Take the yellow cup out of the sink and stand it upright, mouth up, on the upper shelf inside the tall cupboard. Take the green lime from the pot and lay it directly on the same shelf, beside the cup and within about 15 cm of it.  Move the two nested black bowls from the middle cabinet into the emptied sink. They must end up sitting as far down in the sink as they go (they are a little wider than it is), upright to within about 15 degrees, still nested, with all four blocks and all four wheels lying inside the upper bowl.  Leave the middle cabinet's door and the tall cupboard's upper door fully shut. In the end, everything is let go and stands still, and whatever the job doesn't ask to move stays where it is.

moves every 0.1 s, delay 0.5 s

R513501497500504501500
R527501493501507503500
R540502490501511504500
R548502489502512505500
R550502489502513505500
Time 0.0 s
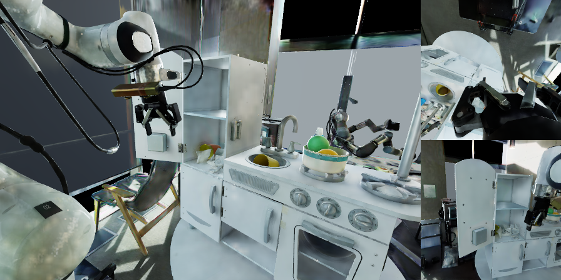C515 R463538409513598513406508532089e417472287

R537501494501509503500
R537499496501508502500
R539498498502508502500
R546497496502510503500
R538497498502508502500
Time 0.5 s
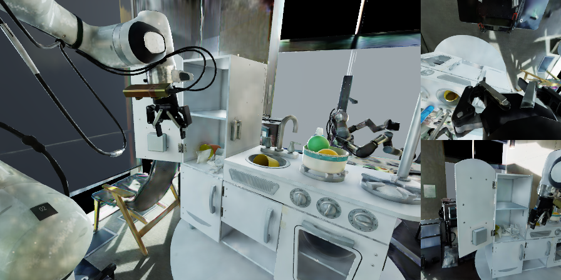C515 R476540404509599513410503544089e417471288

R541497497501509503500
R543497498501509503500
R548497496502510503500
R539497498502508502500
R540497498502509503500
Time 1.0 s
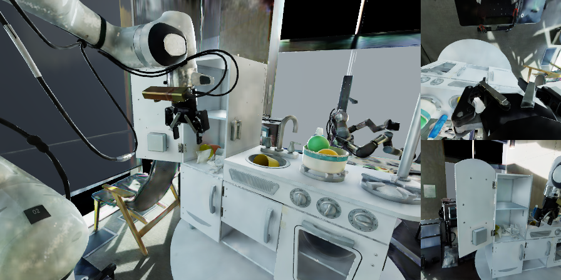C515 R489541400507599513417498555089e419470291

R542497498502509503500
R548497497502511504500
R539497500502509503500
R540498503502509504500
R542499506502510504500
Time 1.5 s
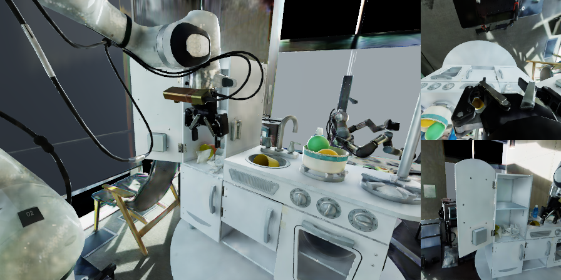C515 R502542397504599514424494565089e422468296

R546499507503511505500
R551500511503511505500
R553502516502511505500
R550502519502510504500
R548503525502510503500
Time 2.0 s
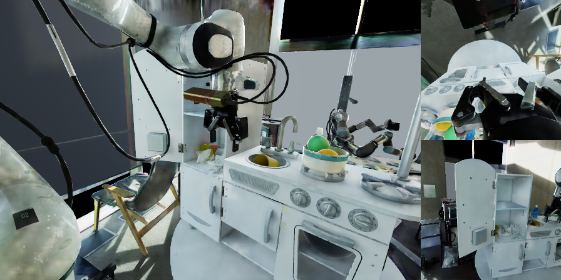C515 R516542393502599514433491573089e428467302

R547504530502509503500
R546504533502509503500
R545504536501509503500
R545505538501508503500
R544505540501508503500
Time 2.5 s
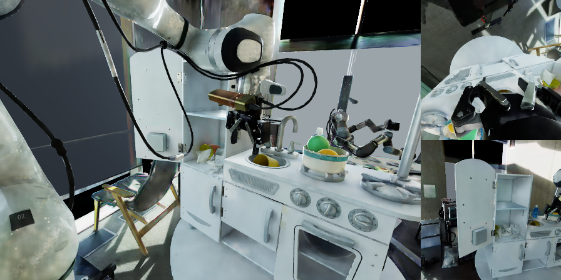C515 R532544395499599516443486581089e438466312

R534503531501506502500
R532504531501505502500
R529504530501505503500
R527503530501505503500
R525503527500505503500
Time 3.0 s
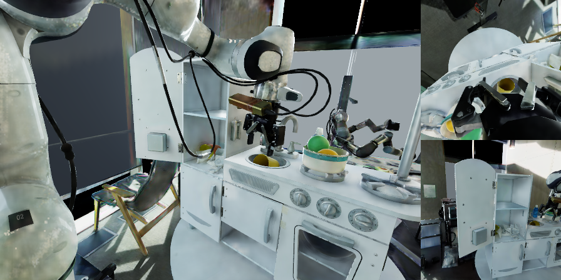C515 R546547406498598518451484585089e449468325

R519502520500504503500
R513502517500503502500
R508502515
R505502513
R503501513
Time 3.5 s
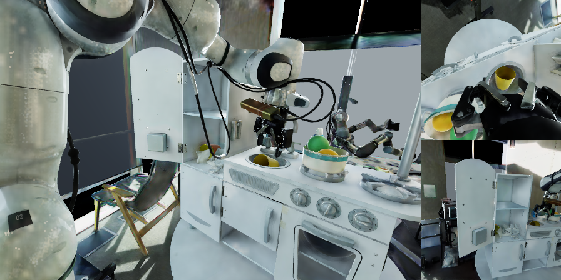C515 R556551416498598519455482588089e458472335

R502501513
R502501514
R502501514
R502501514
R502499512
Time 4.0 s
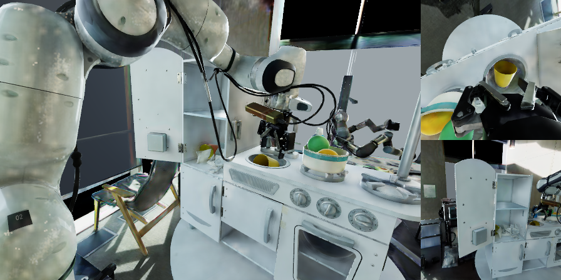C515 R559554420498598518456483588089e462475340

R502498510
R502496509
R502495508
R501495508
R501495508
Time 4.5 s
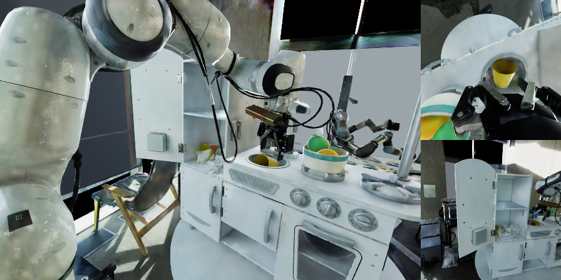C515 R559556422497598518456483588089e464477341

R501496506
R500498504
hold
hold
R498500499
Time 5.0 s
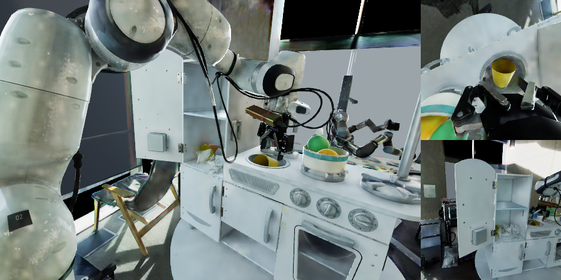C515 R560556423497598519457482589089e464477342

R499500498
R499499498
hold
hold
R500508500499500501500
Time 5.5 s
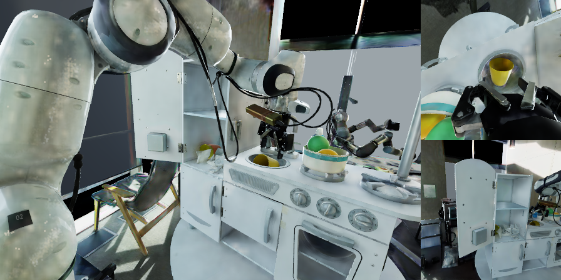C515 R560555425497598519458482589089e465477343

R499516502
R499524504498500501500
R499527505
R499526506499500501500
R500522506
R502515505
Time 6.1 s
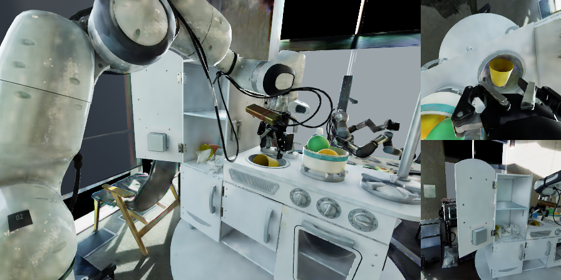C515 R559556424496598518458482589089e465478343

R503513504
R503512503500500498500
R503513503
R503514504
R503514504
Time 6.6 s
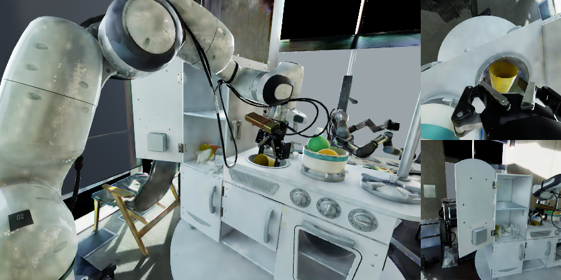C515 R558564426493598516458483589089e467480346

R503512504
R503508503
R502505503
R502504502
R502503502
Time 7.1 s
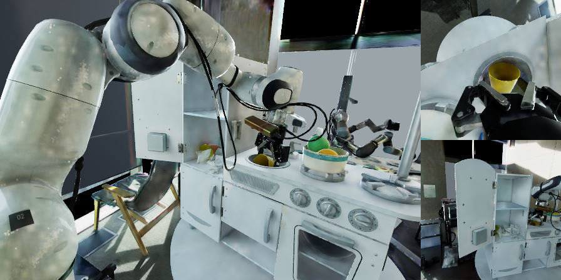C515 R558568426492599515458483589089e468481347

R502503502
R501503501
R499503499
R499501498
R499499497
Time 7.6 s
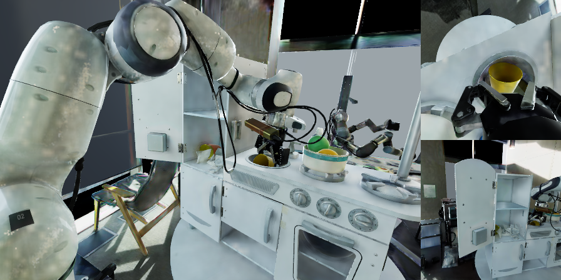C515 R559569427493599515458483589089e468481347

R499497497
R499497497
R499497497
R499498498
R499499498
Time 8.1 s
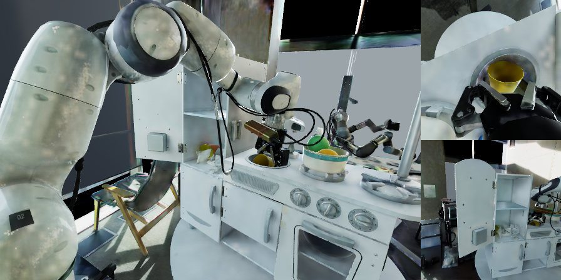C515 R559571428494599516458483589089e468481347

hold
hold
hold
hold
hold
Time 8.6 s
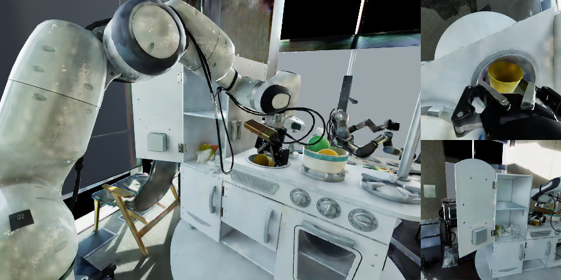C515 R559570427494599516458483589089e467481347

hold
R501500500500500501460
R501500500500500501460
R501500500500500501460
R500500501500500501460
R500500501500500501460
R500500501500500501460
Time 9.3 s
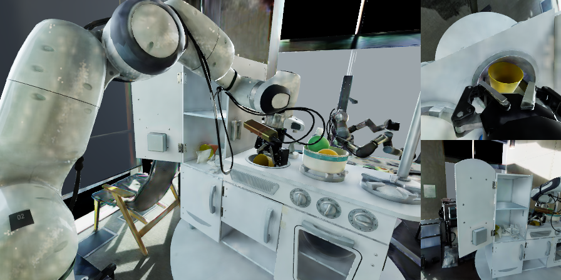C515 R559570427494599516458483589086e467481347

R500500501500500501460
hold
hold
hold
hold
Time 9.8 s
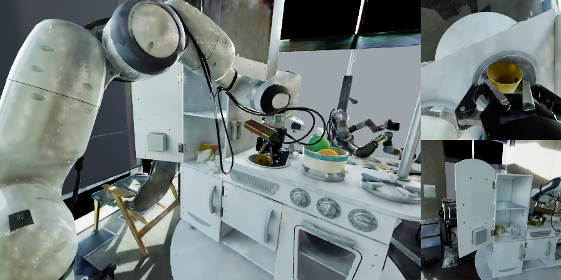C515 R559570427494599516458483589071e467481347

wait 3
R501501502
R501501502
R501501501
hold
hold
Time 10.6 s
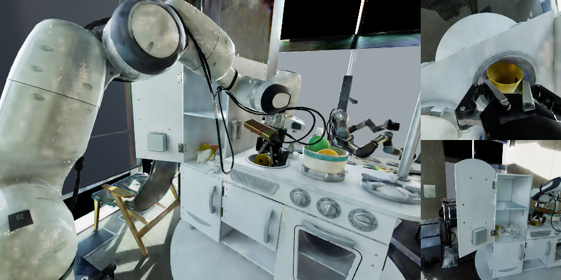C515 R558570427494599515458483589071e468481347

hold
R502486498
R503472496
R503451491
R502435487
R494435479502505503490
R486440471503510506490
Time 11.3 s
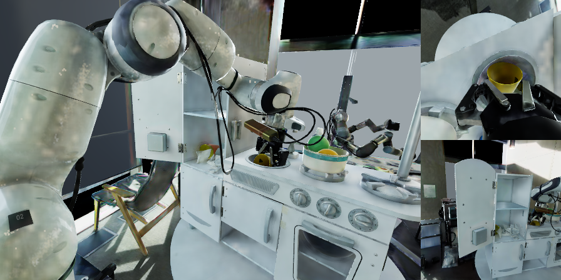C515 R559570427493599516458483589071e468481347

R477453464505516511490
R471463461506520514490
R467470459507521515490
R462474458508522515490
R459475459508523516490
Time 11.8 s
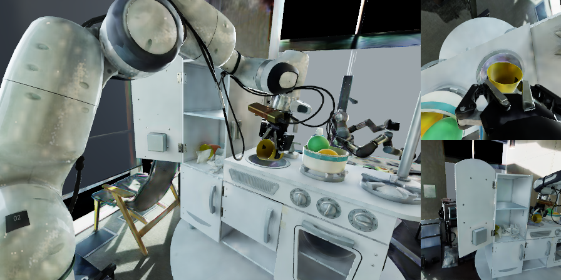C515 R559551424491598518461480590071e467479343

R455475460509523516490
R453476465509523516490
R452477470509523516490
R450480478509523517490
R449481483508523517490
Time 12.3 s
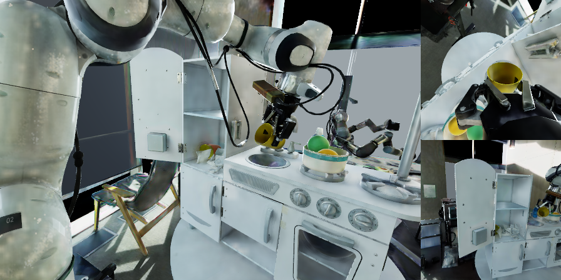C515 R552537412480593531488467594071e461473333

R448484490508523517490
R448485496508523517490
R448487503509524517490
R449489510509525516490
R449492517508524515490
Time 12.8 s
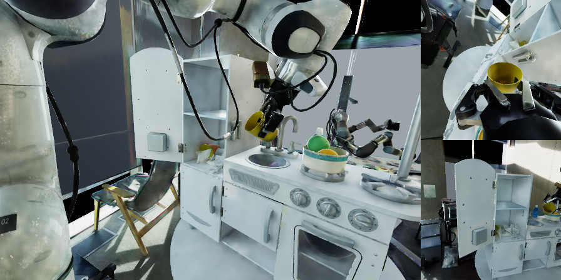C515 R539527404473584547520457588071e450468321

R449495521507523514490
R459499516505519511490
R460500517505519511490
R461499519506520512490
R465500516505518510490
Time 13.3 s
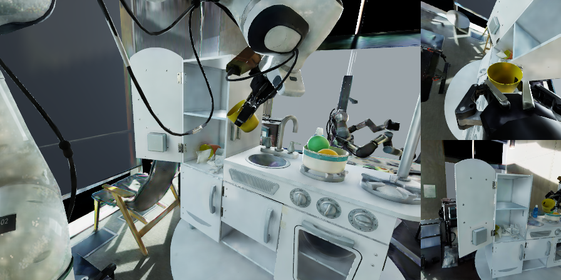C515 R524518407470571564551456574071e438466311

R463500517505518511490
R461499518505519511490
R466500515505517510490
R463501516505518511490
R463500517505520512490
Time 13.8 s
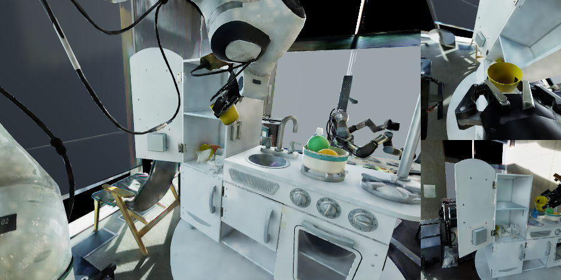C515 R511514417474561574571459558071e427466304

R467502513504518511490
R466502514504518511490
R466501516505519512490
R473503512504517510490
R477504517504518510490
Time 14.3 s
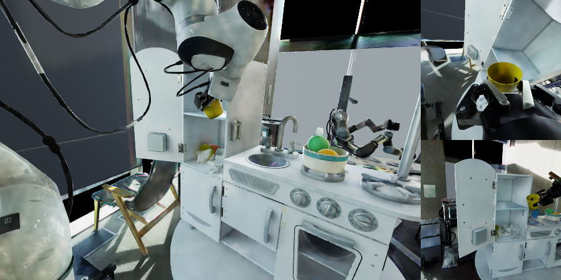C515 R499510427480552583585466541071e419468299

R482504522504519511490
R489506516503515509490
R496508522502514509490
R505509528503514509490
R509510528502513508490
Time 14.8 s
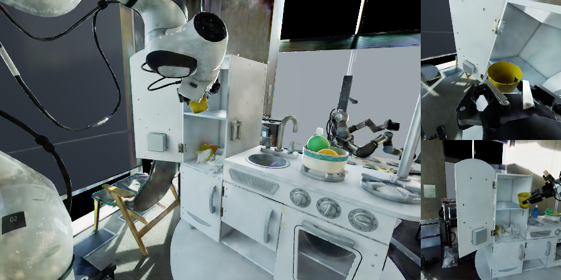C515 R488507437489544589594476524071e413470296

R514510535501512507490
R520509539501511507490
R524508544501511507490
R521509533500509505490
R523510534500509504490
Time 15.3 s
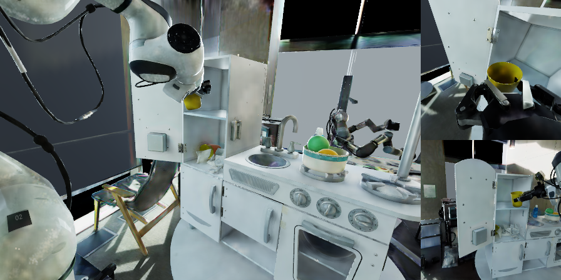C515 R484506447498537593599485508071e414469299

R524509536501509503490
R525508539501510503490
R521508533500508502490
R520509531500508501490
R519509527500507501490
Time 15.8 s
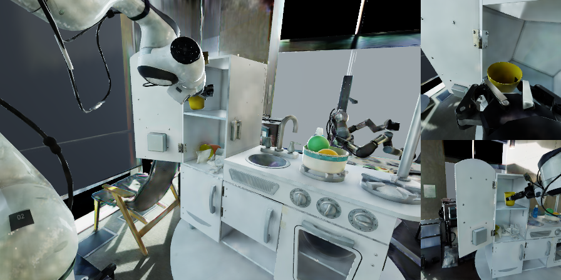C515 R489507461502535594600493500071e422467309

R518508524500507501490
R516508520499507500490
R514507517499506499490
R511506513499506499490
R509506510499506499490
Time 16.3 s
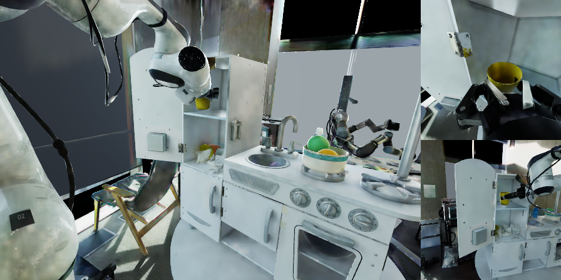C515 R496507473506533594600499494071e430466320

R508507506499505499490
R506510503498505498490
R505513500498504498490
R504515498498504497490
R503513497498504497490
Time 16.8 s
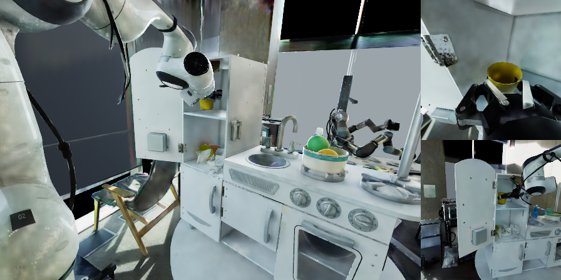C515 R499508480509532594600502490071e436467327

R503511496498504497490
R503509496497504498490
R503507495497504498490
R502507495497504498490
R502507495497504498490
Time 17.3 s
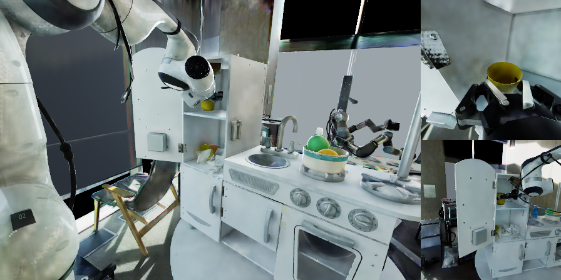C515 R500510482509531595599502490071e437467329

R501507496498503498490
R501506496
R502504497
R502504497
R502504497
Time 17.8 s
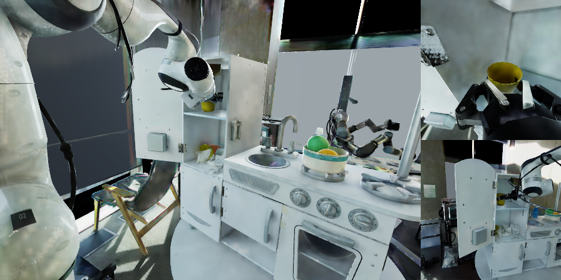C515 R501510482511531594599502488071e438467329

R502504497
R502504497
R502504497
R501504497
R500504498
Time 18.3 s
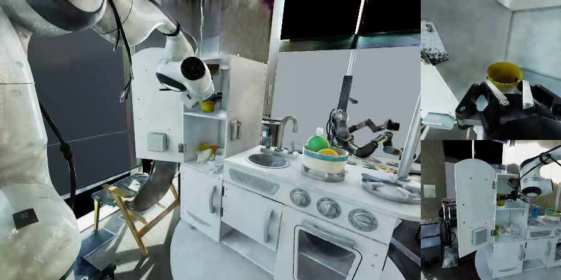C515 R500511482513532594599500486071e437467329

R499504498
R499504498
R499504498499499500514
R498504498499499500512
R498504498499499500512
